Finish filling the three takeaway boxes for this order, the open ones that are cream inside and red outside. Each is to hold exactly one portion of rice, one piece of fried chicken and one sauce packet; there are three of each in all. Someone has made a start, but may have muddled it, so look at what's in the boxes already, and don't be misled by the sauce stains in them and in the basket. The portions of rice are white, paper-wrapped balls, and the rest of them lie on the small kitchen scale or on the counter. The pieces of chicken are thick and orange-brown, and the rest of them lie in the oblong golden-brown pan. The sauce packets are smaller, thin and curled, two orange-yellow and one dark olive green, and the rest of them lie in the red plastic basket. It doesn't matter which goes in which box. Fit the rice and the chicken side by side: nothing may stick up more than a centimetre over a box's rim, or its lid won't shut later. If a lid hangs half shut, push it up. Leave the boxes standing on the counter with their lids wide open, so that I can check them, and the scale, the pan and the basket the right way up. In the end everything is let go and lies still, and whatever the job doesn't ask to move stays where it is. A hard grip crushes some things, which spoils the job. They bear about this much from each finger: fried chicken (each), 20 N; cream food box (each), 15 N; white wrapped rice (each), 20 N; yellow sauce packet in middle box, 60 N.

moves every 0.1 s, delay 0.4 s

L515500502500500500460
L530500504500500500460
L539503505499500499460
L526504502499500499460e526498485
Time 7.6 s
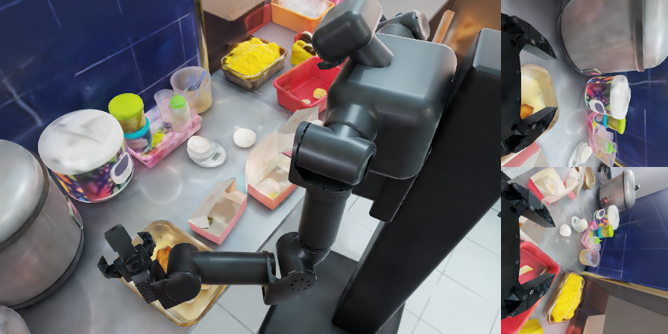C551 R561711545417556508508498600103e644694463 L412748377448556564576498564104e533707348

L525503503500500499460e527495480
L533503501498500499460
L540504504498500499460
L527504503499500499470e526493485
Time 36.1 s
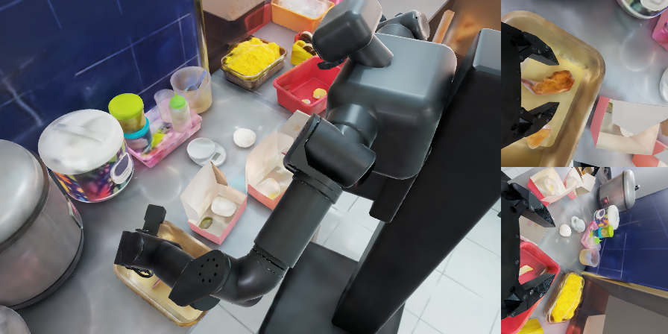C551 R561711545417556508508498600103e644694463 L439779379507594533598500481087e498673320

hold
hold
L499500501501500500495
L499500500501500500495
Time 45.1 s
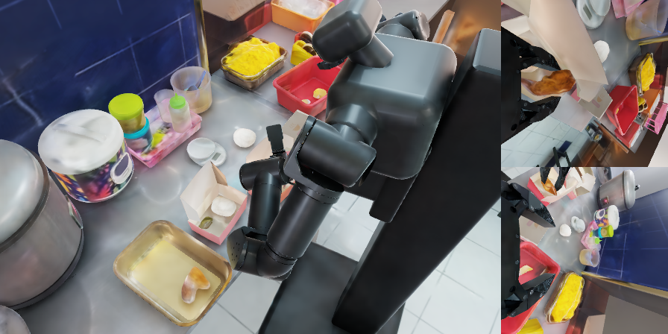C551 R561711545417556508508498600103e644694463 L535765466512574566597478507063e514700343

L501508500498499501500
L500508500498499501500
L501508500498499501500
L501508500498499501500
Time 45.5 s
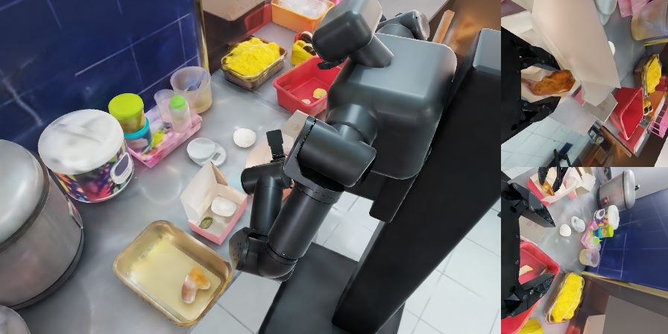C551 R561711545417556508508498600103e644694463 L535770465511576564597479509063e515701344

L501506500
L501503500
hold
hold
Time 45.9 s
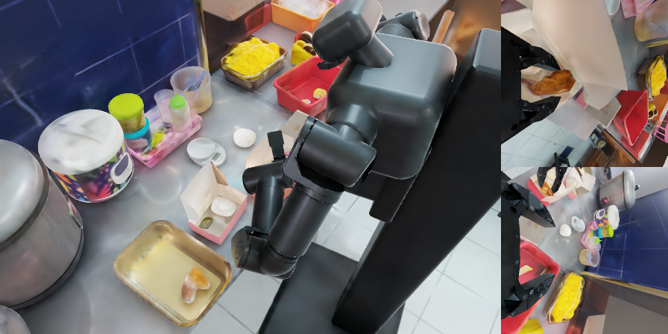C551 R561711545417556508508498600103e644694463 L535772465508578563598481511063e516702345

hold
L500501499499500500514
L500501499499500500508
L500500500500499500505
hold
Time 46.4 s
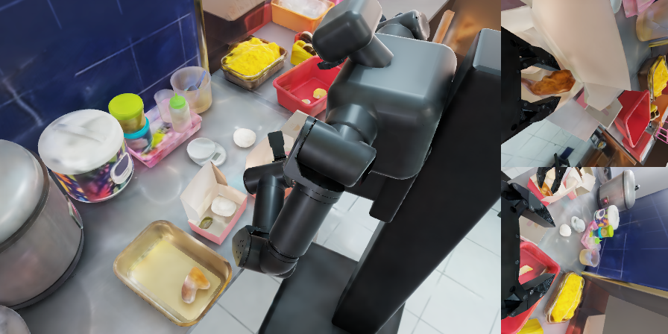C551 R561711545417556508508498600103e644694463 L535773465508578562598481511063e517702346

hold
hold
L496485500
L494470499
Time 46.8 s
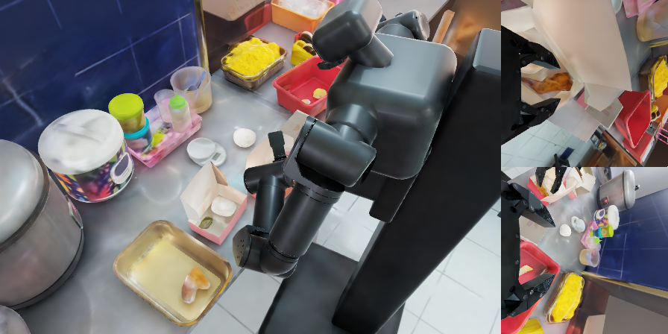C551 R561711545417556508508498600103e644694463 L535773465508578562597481512071e517702346

L486460496
L481459489
L473460478
L468461469
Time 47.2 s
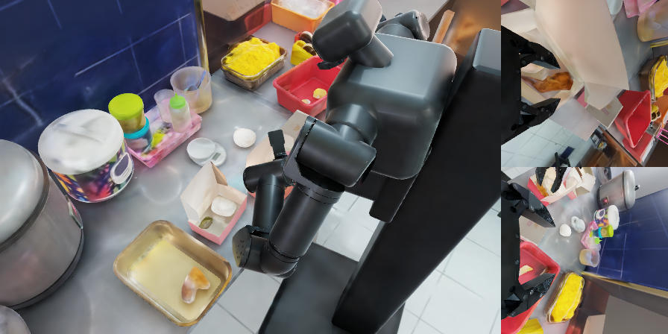C551 R561711545417556508508498600103e644694463 L535768464509579561597480512071e515701345

L476479478
L488494492
hold
hold
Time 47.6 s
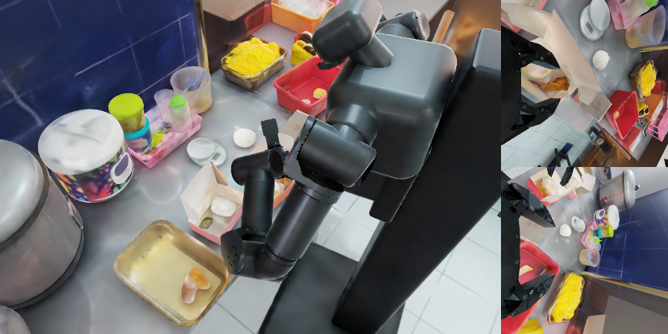C551 R561711545417556508508498600103e644694463 L527751457510578562597479511071e511697340

hold
L499499495500503501500e495495497
L496497484499509505500e484484489
L491496467497516510500e473468480
L486494450495520513500e467453471
L482494434492522514500e470440464
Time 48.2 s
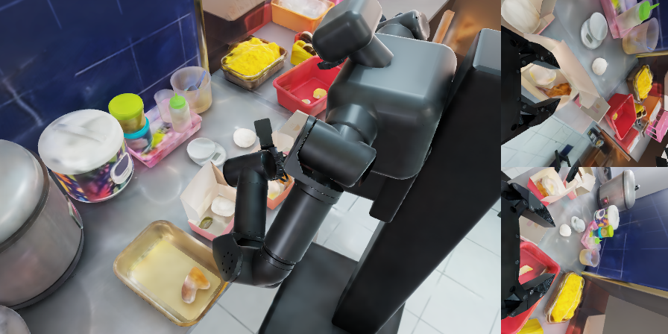C551 R561711545417556508508498600103e644694463 L524750454509578562598481510071e507692334

L480492425489520513500e478434462
L481489423487516511500e489434463
L484486430488512508500e500441466
L489486445490508505500e507454473
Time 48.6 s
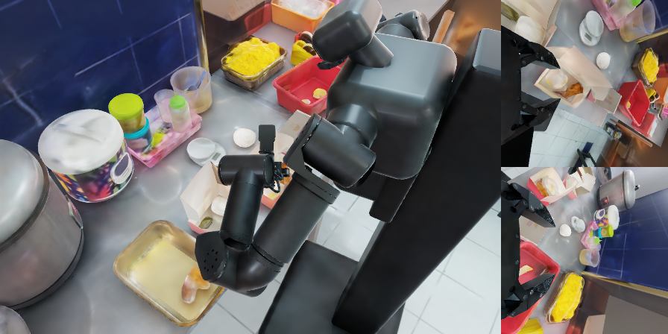C551 R561711545417556508508498600103e644694463 L522748436514583554598495483071e499677325

L493491466494504503500e507472483
L496496487e504488493
L498499497
hold
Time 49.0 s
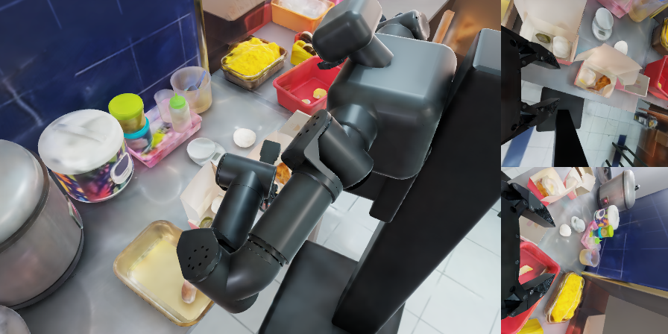C551 R561711545417556508508498600103e644694463 L517743408514592536594500465071e495656313

hold
hold
L498502499e499501501
L490509496497501501500e497502503
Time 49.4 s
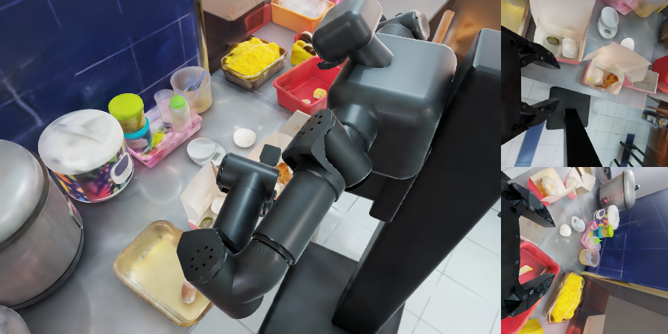C551 R561711545417556508508498600103e644694463 L516742405513593534593501464071e497651310

L478519491494502501500e493504508
L468526487492504502500e490505511
L459531478488505503500e488504513
L453532470485506504500e485503516
L445530462482507505500e484500517
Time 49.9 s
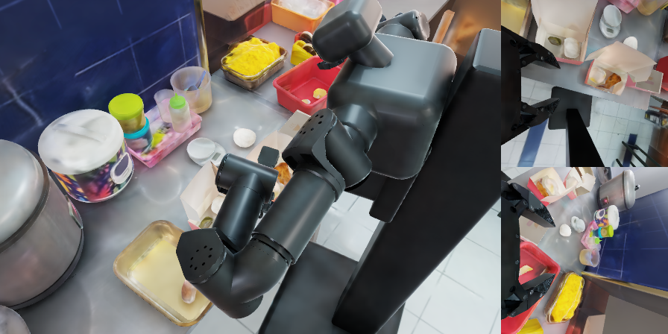C551 R561711545417556508508498600103e644694463 L512746403513594530592500462071e495651311

L441525454480506506500e483497517
L439517450479505507500e484494517
L440508449479505507500e485492515
L445501454481504507500e488491513
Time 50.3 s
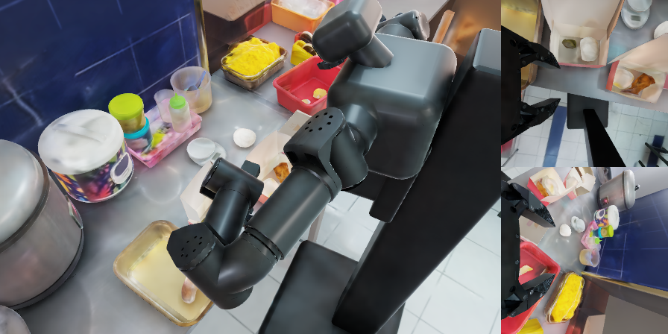C551 R561711545417556508508498600103e644694463 L494759389511599508589494454071e491652316

L456496464485502506500e491492510
L473496479491501504500e494495506
L488498492497501502500e497497503
L497499499
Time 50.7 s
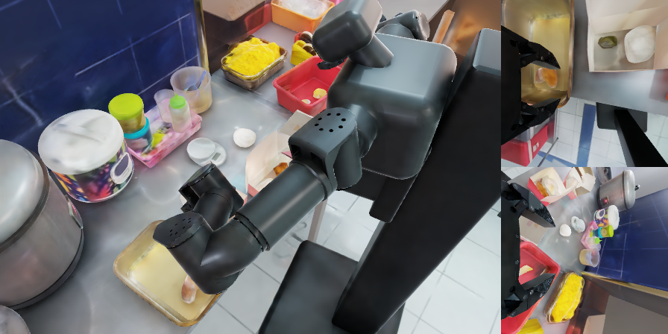C551 R561711545417556508508498600103e644694463 L471764368501598478586488450071e486650321

hold
hold
hold
hold
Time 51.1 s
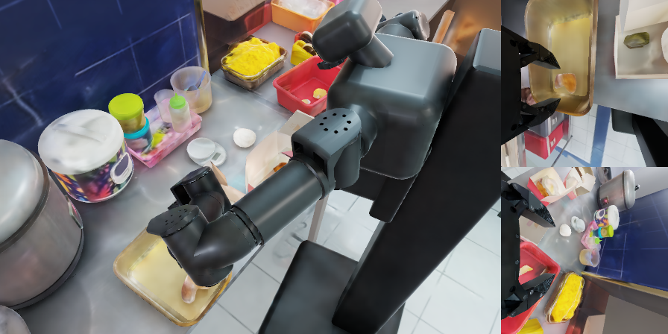C551 R561711545417556508508498600103e644694463 L465763363498596471586487450071e484648323

L498514494502502497509
L496526489505503493509
L497523484503501494507
L497519488
L500519494
L502518495500500498500
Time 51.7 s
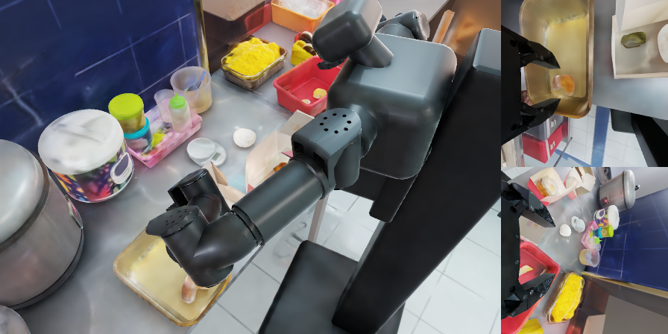C551 R561711545417556508508498600103e644694463 L464768362502597475583484446077e484649323

L502512497
L501509498
L502509500
L502509499
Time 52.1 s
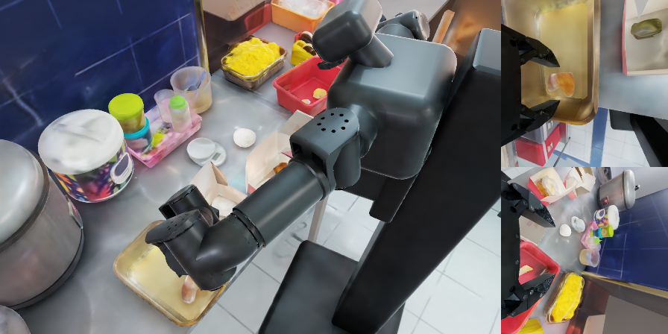C551 R561711545417556508508498600103e644694463 L464775359504597476583483446079e485650322

L501508499
L501508499
L502508499
L502507499
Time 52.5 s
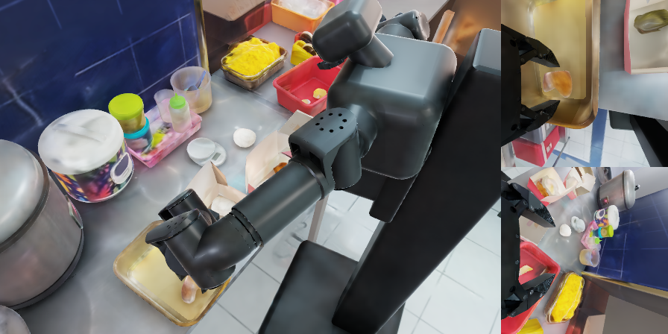C551 R561711545417556508508498600103e644694463 L464778358505597476583483447079e485652324

L501504500
hold
hold
hold
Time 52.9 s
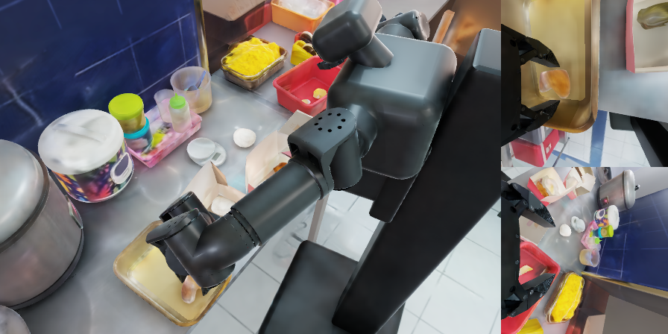C551 R561711545417556508508498600103e644694463 L465781358505597476583482447079e484653325

hold
L500500500500500500495
L500500500500500500495
L500500500500500500490
L500500500500500500490
L500500500500500500490
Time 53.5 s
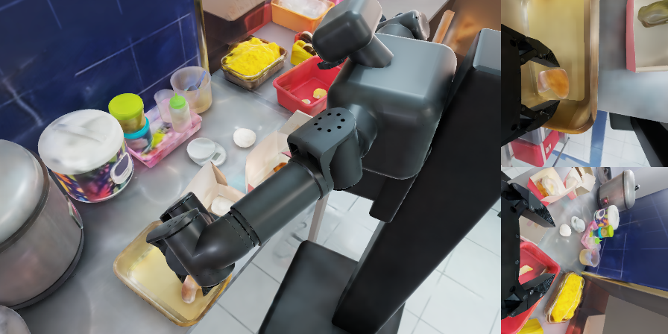C551 R561711545417556508508498600103e644694463 L465781358505597476583482447079e484654325

L500500500500500500490
L500500500500500500490
L500500500500500500490
L500500500500501500490
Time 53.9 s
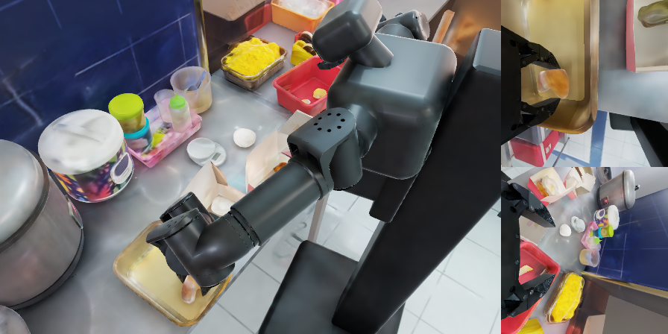C551 R561711545417556508508498600103e644694463 L465782358505597476583482447068e484654325

L500500500500501500490
L500500500500500500495
L500500500500500500495
L500487500500500500495
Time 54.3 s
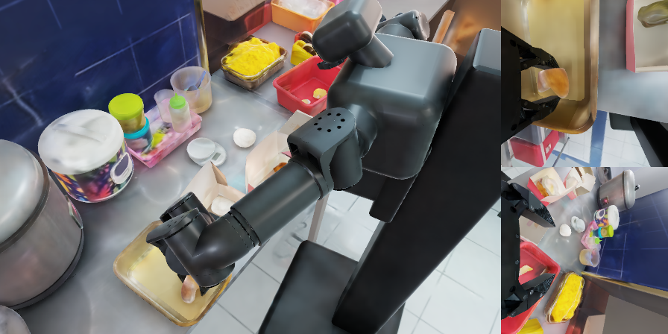C551 R561711545417556508508498600103e644694463 L465781358505597476583482446060e484654325

L500473500500500500505
L498466500
L497465500
L497465501
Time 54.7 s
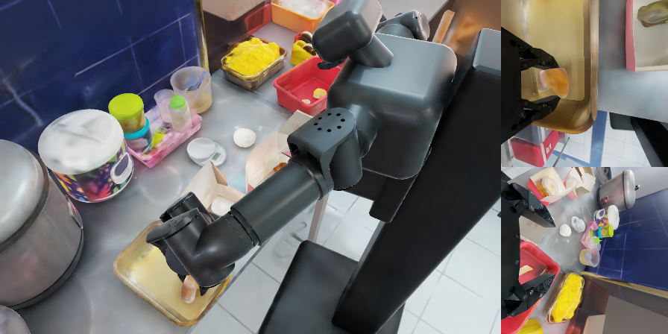C551 R561711545417556508508498600103e644694463 L465780358505597475582482446060e485652324

L497464502
L498461505
L499459508
L500456516
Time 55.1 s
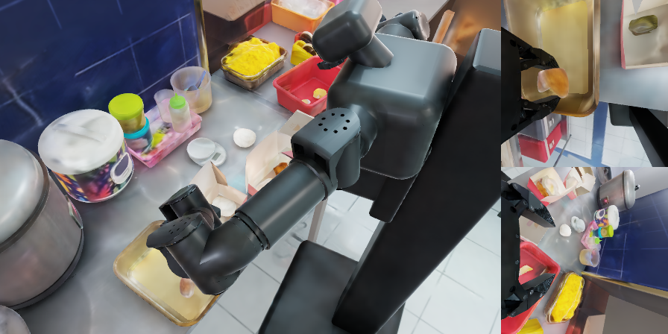C551 R561711545417556508508498600103e644694463 L465767358505597475582481446060e488647318

L500453522
L501452526
L501451527
L499470518
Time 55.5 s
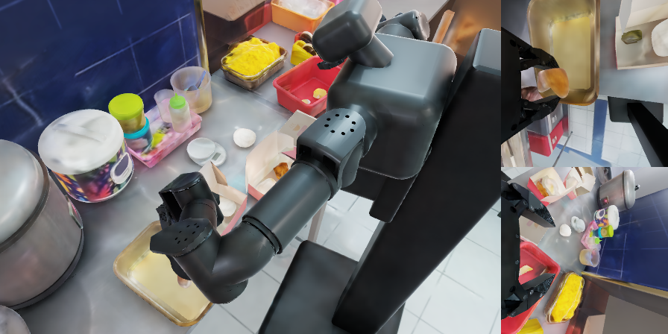C551 R561711545417556508508498600103e644694463 L466751360506597475582481447060e490643314

L496489509
hold
hold
hold
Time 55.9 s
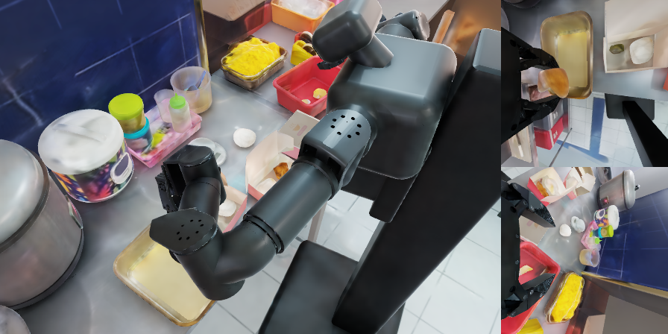C551 R561711545417556508508498600103e644694463 L467734369505597476582482446060e490640314

L498500511501505501500e496499505
L495501536503520503500e484498518
L496502566505537505500e472496536
L506503584505547505500e466494550
L518503586504549505500e467493556
L525504571503542503500e475493551
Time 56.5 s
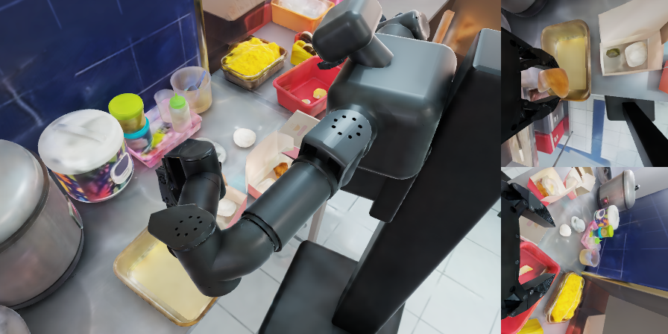C551 R561711545417556508508498600103e644694463 L465734376500597477576485436060e486639319

L522503544502528501500e486495534
L509501517500511501500e494497515
L501500503
hold
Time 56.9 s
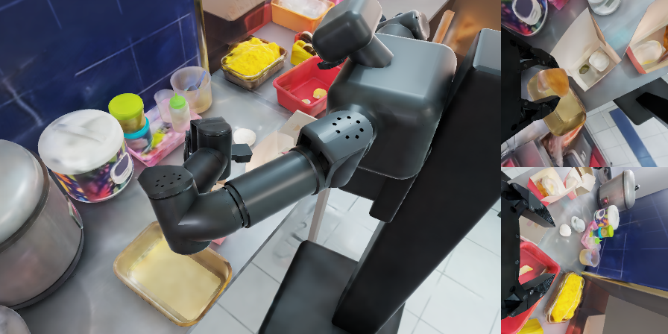C551 R561711545417556508508498600103e644694463 L471736408483598490521494402060e476637334

hold
hold
L501515500500502499500
L503530501500505499500
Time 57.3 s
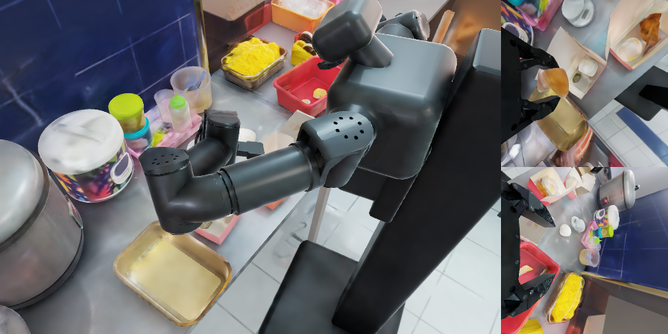C551 R561711545417556508508498600103e644694463 L474736412482598492512494401060e473636341

L506537499498505498500
L507537499498505498500
L505538499499505499500
L505532498498504499500
L505532497
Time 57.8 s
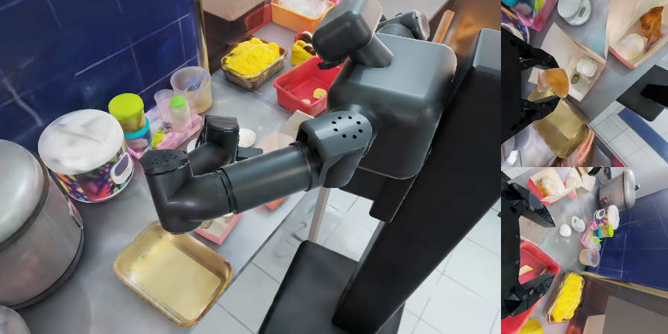C551 R561711545417556508508498600103e644694463 L474745413482598493507494400060e473639344

L503533499
L503524497
L503520497
L501521499
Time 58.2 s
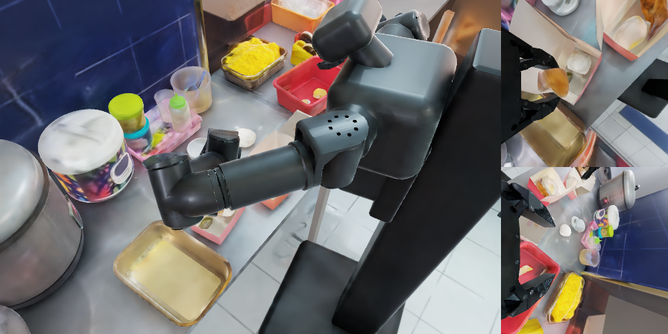C551 R561711545417556508508498600103e644694463 L475758413482598493501493400060e472645349

L502522497
L502513498
L501510499
L500511500
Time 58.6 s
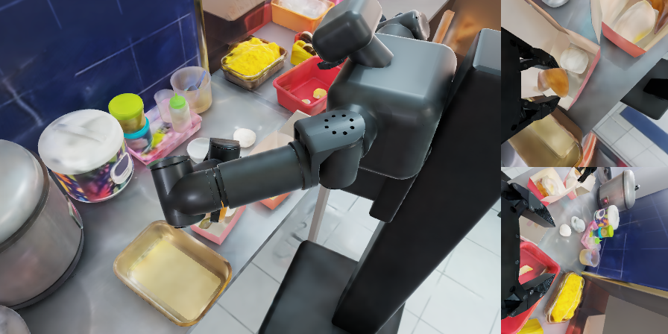C551 R561711545417556508508498600103e644694463 L476767413482598493501493400060e472649352

L501511499
L501510499
L501509500
L501508499
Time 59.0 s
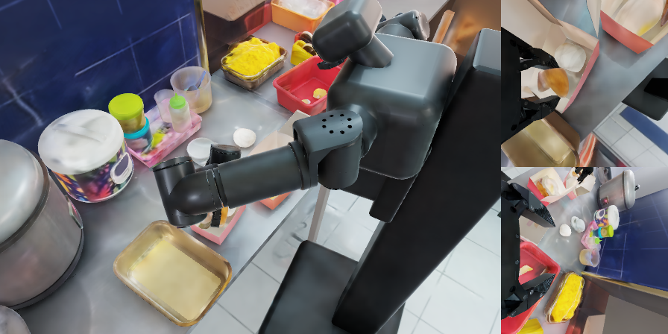C551 R561711545417556508508498600103e644694463 L476772412482598493501493400060e472652354

L501508499
L501507499
L502504500
L502502500
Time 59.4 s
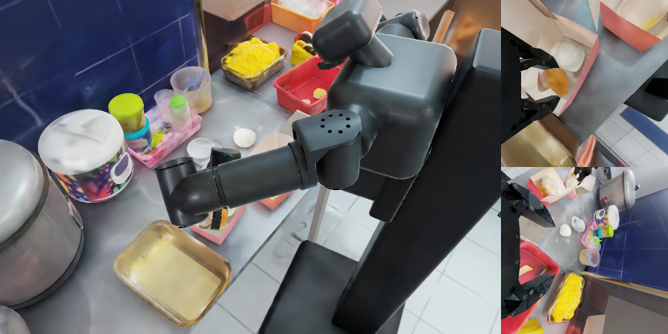C551 R561711545417556508508498600103e644694463 L476776412482598492501493400060e473654355

L502502500
L502502500
L502501500
hold
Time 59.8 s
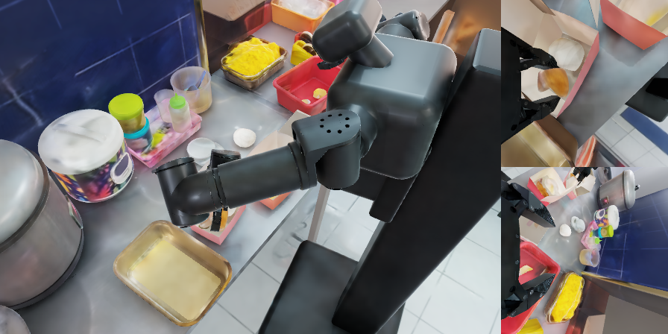C551 R561711545417556508508498600103e644694463 L476777412482598492501493400060e473655355

hold
L501500500500500499514
L501500500500500499508
L499500500500499500505
L498500500
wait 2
L499486501
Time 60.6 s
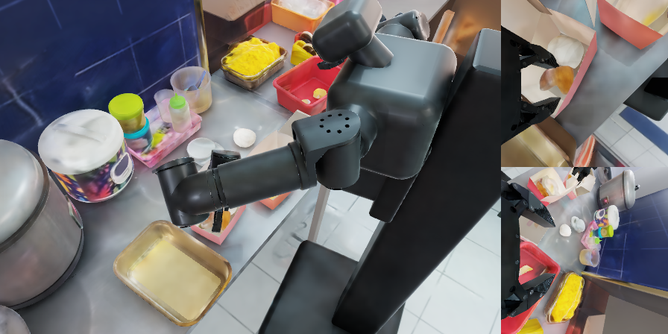C551 R561711545417556508508498600103e644694463 L476777412483598492501492400068e473655355

L499472502
L497465504
L496464503
L494462496
L492460490
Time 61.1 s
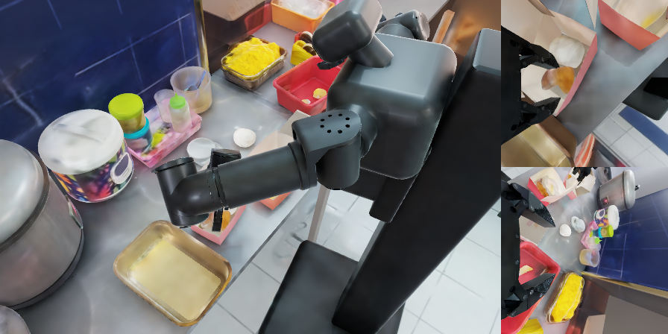C551 R561711545417556508508498600103e644694463 L477773412484598492501492400068e473653354

L486461478
L483463469
L479465462
L478465461
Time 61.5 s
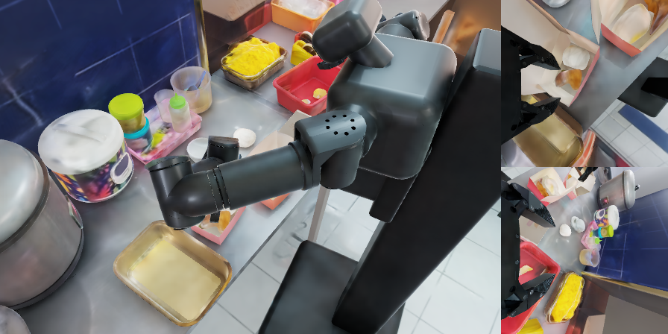C551 R561711545417556508508498600103e644694463 L475758410484598492501492400068e473644346

L478466460
L478466461
L485479478
L491491494502498502500
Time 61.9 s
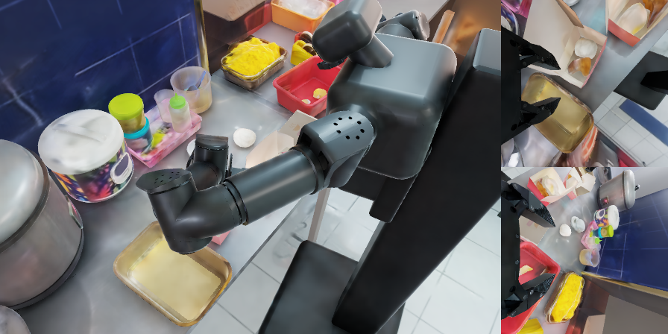C551 R561711545417556508508498600103e644694463 L469745396484598492500491400068e480637329

L498498499
hold
hold
hold
